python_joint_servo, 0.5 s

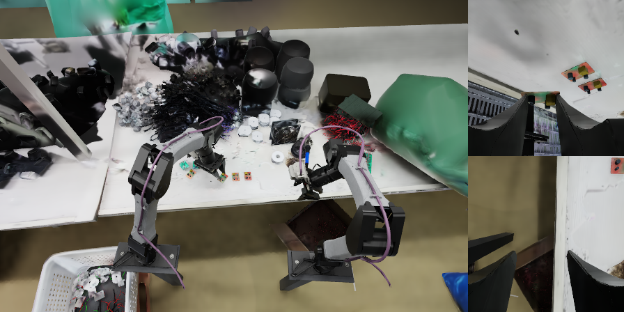R joints 0 83 65 -79 -44 -102, 217 -215 154, -10 69 -71, 99 16 2, 54. L joints -27 118 89 -60 10 -86, 318 73 64, -6 -16 -98, 86 -51 3, 29. Camera -173 14 1003, 53 0 -85, 4 -100 2
right.servo_j([0.007, 1.451, 1.128, -1.381, -0.767, -1.789])
right.gripper.move(0.054)
left.servo_j([-0.475, 2.060, 1.561, -1.048, 0.176, -1.508])
left.gripper.move(0.029)

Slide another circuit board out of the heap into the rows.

left.servo_j([-0.479, 2.032, 1.454, -0.913, 0.160, -2.000])
left.gripper.move(0.018)
